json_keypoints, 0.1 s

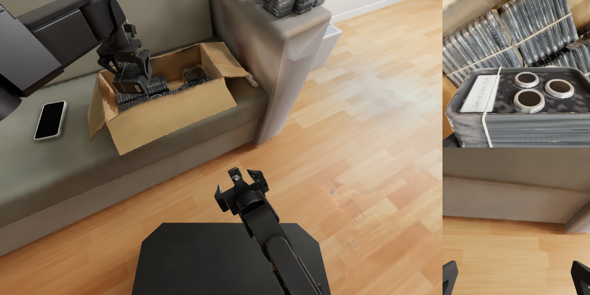R 405 -11 -10, 77 29 -57, 44 -88 15, 99. L 690 303 151, -6 -2 -100, -5 -100 3, 84. Base. Camera 219 27 520, 50 1 -87, 0 -100 0
{"right": {"points": [312.2, -45.9, 58.3, 378.2, 41.3, -19.2, 431.1, -64.3, -0.8]}, "left": {"points": [697.0, 305.8, 270.5, 687.4, 251.1, 152.1, 692.8, 355.0, 149.4]}, "base": [0.0, 0.0, 0.000]}

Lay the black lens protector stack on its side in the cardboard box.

{"right": {"points": [312.2, -46.0, 58.3, 378.4, 41.1, -19.2, 431.2, -64.5, -0.7]}, "left": {"points": [698.5, 308.7, 250.1, 686.5, 277.0, 130.7, 689.7, 340.3, 130.4]}, "base": [0.0, 0.0, -0.001]}
